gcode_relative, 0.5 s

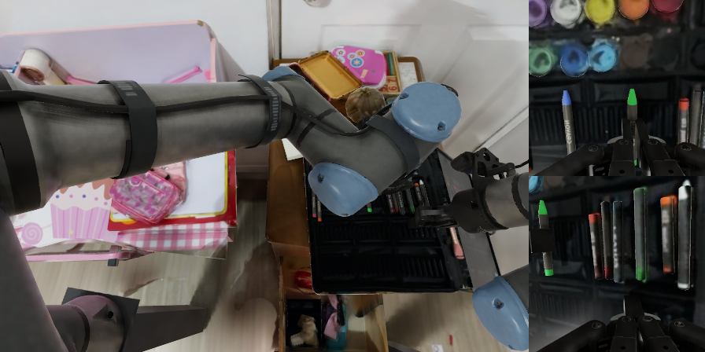R 316 -242 32, 0 43 -90, 14 -90 -42, 0. L 361 -146 45, 0 -1 -100, 16 -99 1, 5. Camera 123 -7 670, 37 13 -92, 15 -98 -8

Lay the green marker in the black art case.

T1 G91 G1 X0.0 Y0.0 Z0.0 A0.0 B0.0 C0.0 S0.0
T2 G91 G1 X0.3 Y-0.1 Z-6.1 A0.0 B0.0 C0.1 S0.0
